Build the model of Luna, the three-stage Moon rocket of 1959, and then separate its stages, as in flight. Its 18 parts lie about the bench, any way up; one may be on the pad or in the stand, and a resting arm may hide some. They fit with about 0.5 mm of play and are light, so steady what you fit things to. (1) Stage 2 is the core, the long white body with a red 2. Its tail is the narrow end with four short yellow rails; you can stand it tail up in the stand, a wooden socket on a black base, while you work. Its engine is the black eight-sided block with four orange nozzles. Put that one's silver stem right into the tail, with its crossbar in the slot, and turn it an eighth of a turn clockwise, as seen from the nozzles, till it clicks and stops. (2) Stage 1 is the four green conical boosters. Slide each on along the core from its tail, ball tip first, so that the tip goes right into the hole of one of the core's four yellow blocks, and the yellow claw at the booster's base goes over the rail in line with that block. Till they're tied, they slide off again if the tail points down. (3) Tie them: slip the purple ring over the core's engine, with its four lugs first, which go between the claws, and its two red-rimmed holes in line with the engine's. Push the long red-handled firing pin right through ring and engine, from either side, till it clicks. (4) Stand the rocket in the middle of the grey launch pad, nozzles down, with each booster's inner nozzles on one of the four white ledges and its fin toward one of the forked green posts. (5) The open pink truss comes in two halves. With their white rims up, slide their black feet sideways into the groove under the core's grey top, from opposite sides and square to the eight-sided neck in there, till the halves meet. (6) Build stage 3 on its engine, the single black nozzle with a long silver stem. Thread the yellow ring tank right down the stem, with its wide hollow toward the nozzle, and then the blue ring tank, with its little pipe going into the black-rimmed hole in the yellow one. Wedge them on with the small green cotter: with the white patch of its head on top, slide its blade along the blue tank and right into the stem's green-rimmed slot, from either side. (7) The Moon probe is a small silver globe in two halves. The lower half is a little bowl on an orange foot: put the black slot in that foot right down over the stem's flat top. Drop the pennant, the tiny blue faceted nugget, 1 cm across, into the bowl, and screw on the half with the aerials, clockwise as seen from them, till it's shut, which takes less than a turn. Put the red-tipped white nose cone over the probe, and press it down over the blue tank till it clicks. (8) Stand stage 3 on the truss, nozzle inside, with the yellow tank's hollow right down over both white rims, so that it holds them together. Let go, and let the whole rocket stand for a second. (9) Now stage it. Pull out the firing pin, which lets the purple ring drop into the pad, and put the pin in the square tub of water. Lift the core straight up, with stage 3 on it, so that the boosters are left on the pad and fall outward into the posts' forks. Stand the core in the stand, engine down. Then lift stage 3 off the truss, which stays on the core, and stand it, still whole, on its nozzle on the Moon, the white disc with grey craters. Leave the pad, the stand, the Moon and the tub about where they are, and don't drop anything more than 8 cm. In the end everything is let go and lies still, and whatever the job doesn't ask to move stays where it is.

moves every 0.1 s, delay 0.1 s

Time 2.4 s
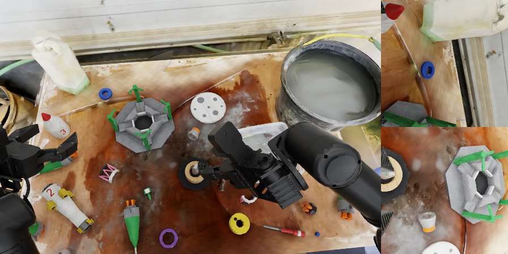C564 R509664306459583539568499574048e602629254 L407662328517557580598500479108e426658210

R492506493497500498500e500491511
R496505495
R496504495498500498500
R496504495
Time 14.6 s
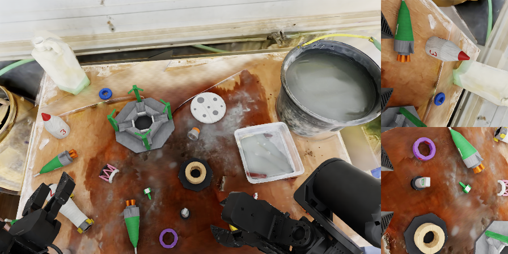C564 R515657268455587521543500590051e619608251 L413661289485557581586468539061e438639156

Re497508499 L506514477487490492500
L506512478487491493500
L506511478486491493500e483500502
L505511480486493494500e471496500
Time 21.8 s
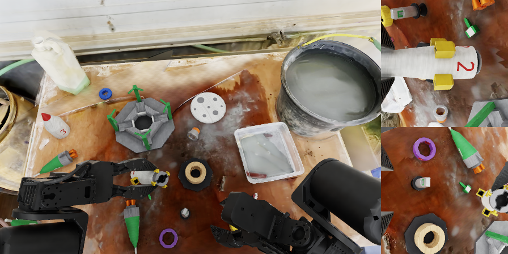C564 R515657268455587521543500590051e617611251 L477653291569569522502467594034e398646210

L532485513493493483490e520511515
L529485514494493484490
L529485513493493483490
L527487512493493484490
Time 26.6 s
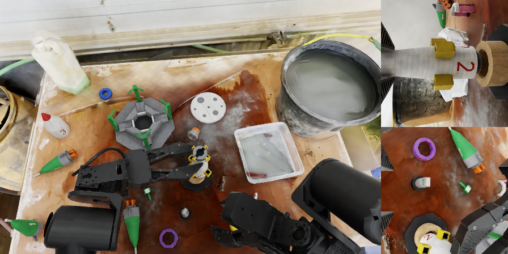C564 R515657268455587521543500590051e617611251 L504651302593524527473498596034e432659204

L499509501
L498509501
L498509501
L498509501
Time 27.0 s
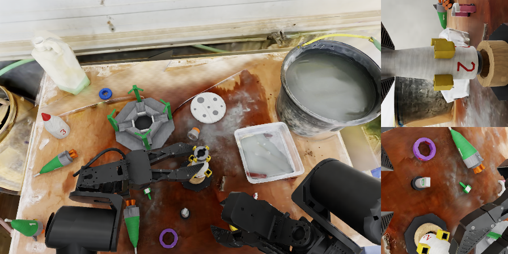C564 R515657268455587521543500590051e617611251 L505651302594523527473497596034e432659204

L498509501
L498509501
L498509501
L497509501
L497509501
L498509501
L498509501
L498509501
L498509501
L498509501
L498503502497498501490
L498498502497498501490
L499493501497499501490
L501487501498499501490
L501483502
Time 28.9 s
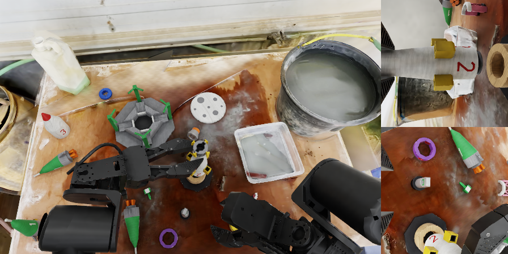C564 R515657268455587521543500590051e617611251 L504644303592526530468501595034e433659209

L501494500
hold
hold
L500503500501501499490
L500507499
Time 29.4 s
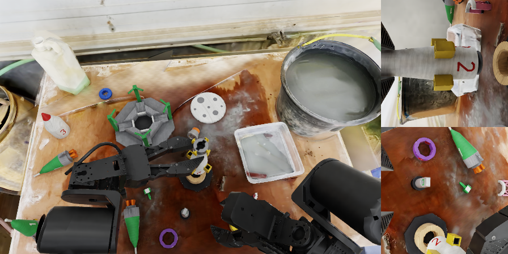C564 R515657268455587521543500590051e617611251 L504642303592525531468500595034e433659210

L499511498500502499490
L499509499
L498509499500502499490
L499508498
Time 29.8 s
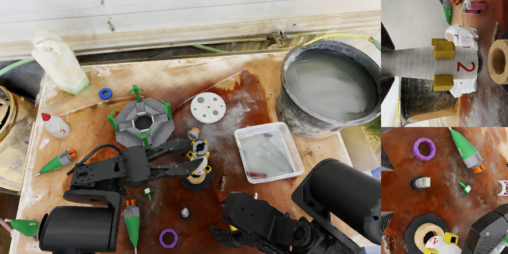C564 R515657268455587521543500590051e617611251 L504645303593523529470499595034e433659207

L499508499500501498490
L500506499
L499505499
hold
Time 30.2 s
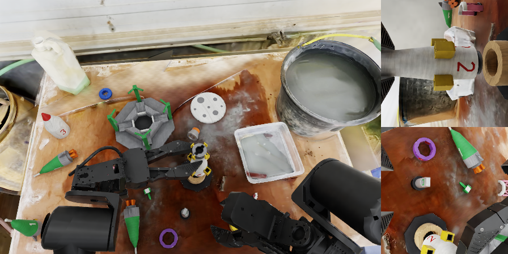C564 R515657268455587521543500590051e617611251 L503648302594522528472499596034e433659205

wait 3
L501500500
L501501500500501500490
L501504500
L501507500
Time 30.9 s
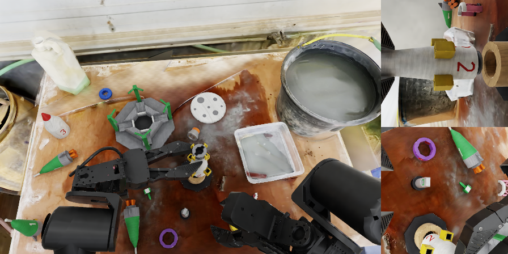C564 R515657268455587521543500590051e617611251 L504648302594521528472499596034e434659204

L500508500
L500509500
L499507500
L499507500
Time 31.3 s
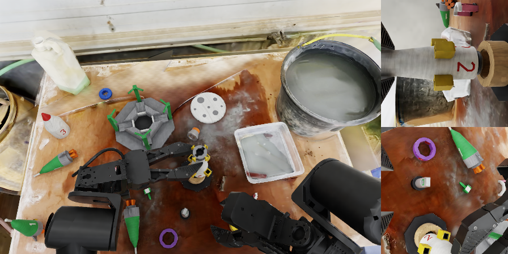C564 R515657268455587521543500590051e617611251 L504651302594521527472499596034e434659203

L499508500
L499509500
L498509501
L498508501
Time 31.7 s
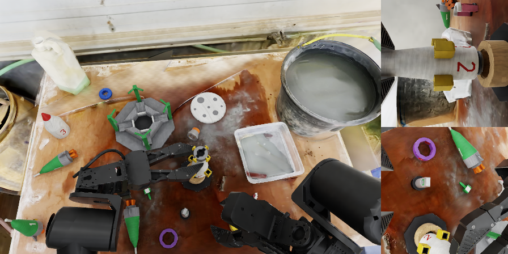C564 R515657268455587521543500590051e617611251 L504651302594520527473498596034e434659202

L498508501
L498508501
L498508501
L498508501
L498508501
L498508501
L498508501
L498508501
L498508501
L498508501
L498508501
L498503501
L497498501
L498493501
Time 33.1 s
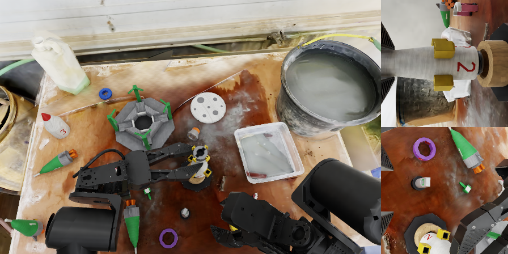C564 R515657268455587521543500590051e617611251 L504651302594521527472499596034e434659203

L500487500
L500487501500499501490
L501489501
L502489502500498502490
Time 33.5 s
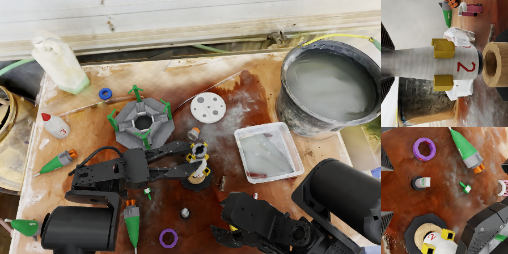C564 R515657268455587521543500590051e617611251 L503647302593522528471500596034e434659206

L501489502500498502490
L502487501500498502490
L501489502500498502490
L501492501
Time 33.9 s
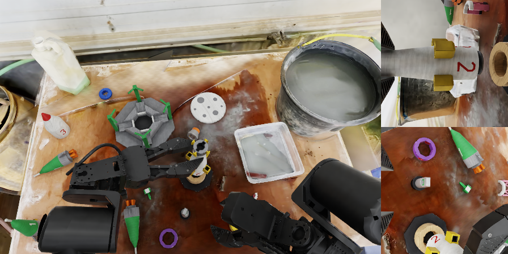C564 R515657268455587521543500590051e617611251 L504643303592525531468501595034e434659209

L500497501
hold
hold
L498505500
L497509500501501500490
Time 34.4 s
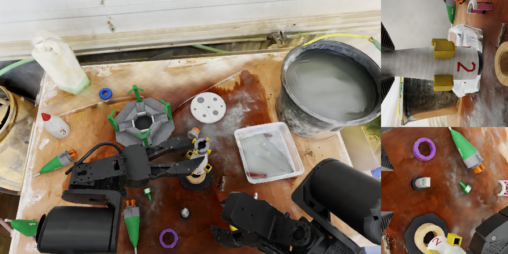C564 R515657268455587521543500590051e617611251 L504642303592525531468500595034e434659210

L496512499500502499490
L497509499
L498507499
L498507499500501499490
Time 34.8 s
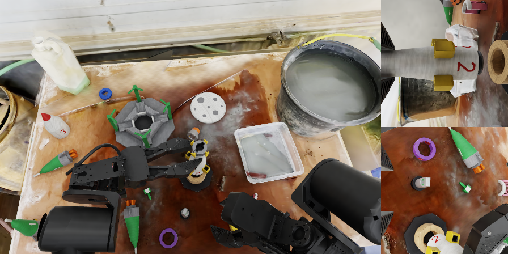C564 R515657268455587521543500590051e617611251 L503645303592524530469499595034e433659207

L498508499
L497509499500501500490
L498507498500502499490
L498506499
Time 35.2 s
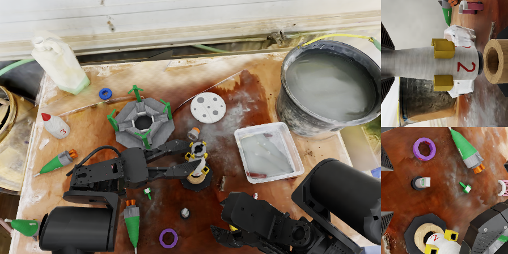C564 R515657268455587521543500590051e617611251 L503647302593522529471499596034e433659205

L499503500
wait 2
L500501498
L501501498
L500504498
L500506499
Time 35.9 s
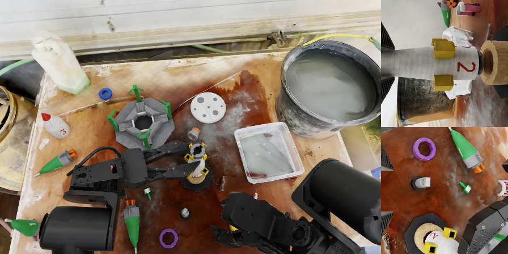C564 R515657268455587521543500590051e617611251 L502648302593522528472500596034e433659204

L500509500
L500509500
L499507500
L499506500
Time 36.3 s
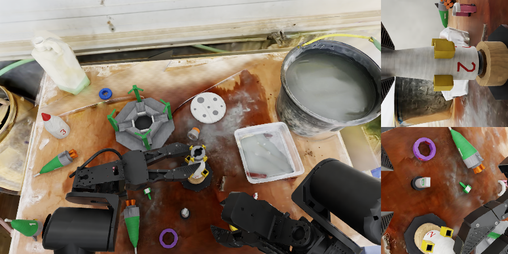C564 R515657268455587521543500590051e617611251 L503651302594522528472499596034e433659203

L499507500
L500506500
L500505500
L500503500
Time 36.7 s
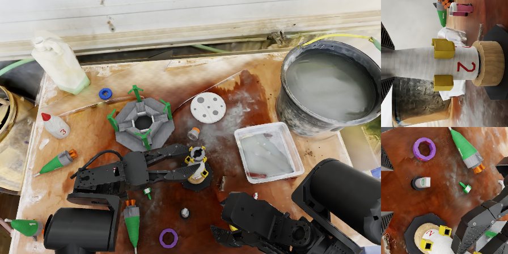C564 R515657268455587521543500590051e617611251 L502653302594522528472500596034e433659202

hold
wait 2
L500501500500499500518
L500500500500499500518
L500500500500500500516
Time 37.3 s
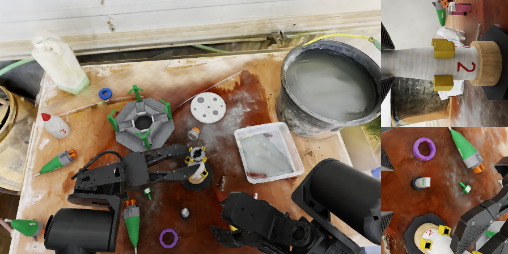C564 R515657268455587521543500590051e617611251 L502653302593522528471500596039e433659201

L500500500500500500507
hold
hold
hold
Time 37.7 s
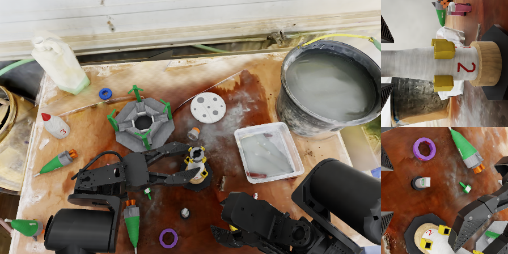C564 R515657268455587521543500590051e617611251 L502653302593522528471500596050e433659201

hold
L491491498
L482482496
L477478496
L477478496
L486486498
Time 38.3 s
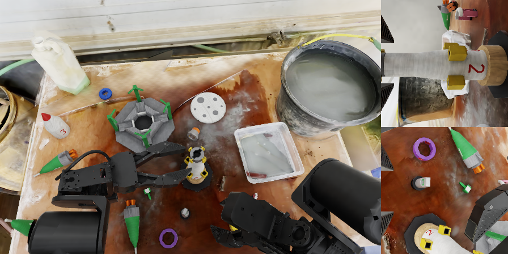C564 R515657268455587521543500590051e617611251 L496647300593522528471500596050e431658202

L495495501
hold
hold
R496499515501502505507 L495498508503496504500
R492497529501503509507 L491496515506492507500
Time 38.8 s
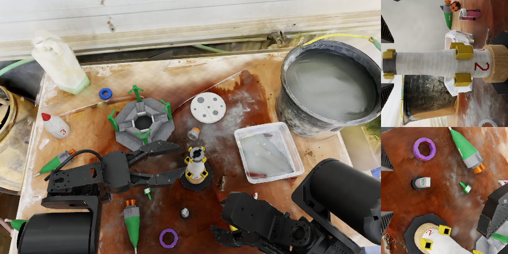C564 R514657269454586521543501590052e618612250 L493645300593523530470499595050e430658203

R495497533501505509506 L492494515506492508500
R503498533502503507500 L492495514506493508500
R509499533502501506500 L491494516507493508500
R513500532503502505500 L491495515507493507500
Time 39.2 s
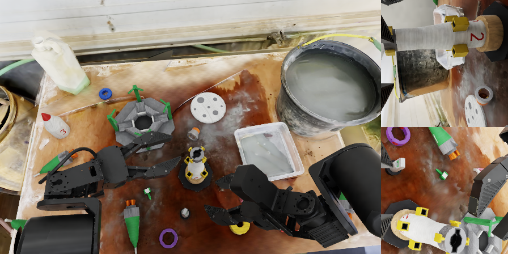C564 R512655282444579524545504589058e620613243 L489643307585531543459487590050e427658205

R522505526502501501500 L491495514507493508500
R529510519501499498500 L490496514507492508500
R530510517501499496500 L492495512507493507500
R532513509499498494500 L491496511507493508500
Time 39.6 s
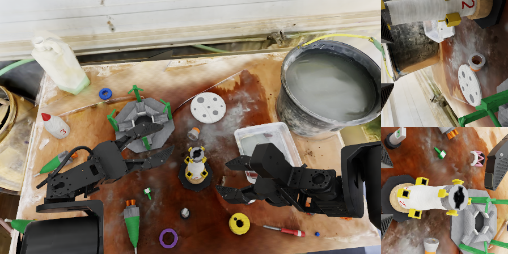C564 R520657293442577526544502590058e624610236 L484642313575535555452473583050e424657206

R534515505498498493500 L490496512508493508500e485496505
R534516503498498493500 L492496511507494508500e486496505
R534516498497498492500 L491498511507494508500
R535517494496498491500 L491496511508494508500
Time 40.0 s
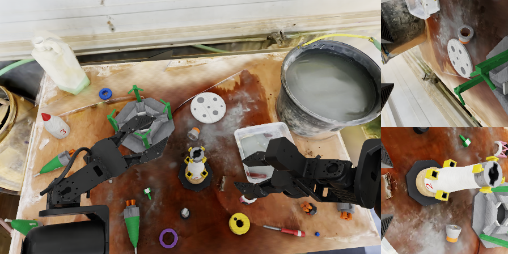C564 R532662295448583523541500591058e629601231 L479641318564538567447459574050e419656208

R533516494496498491500 L491497510507495508500
R533515492496498491500 L492497509508495508500
R534514491495498491500 L490497510509494508500
R531513489495498491500 L492499508507495508500
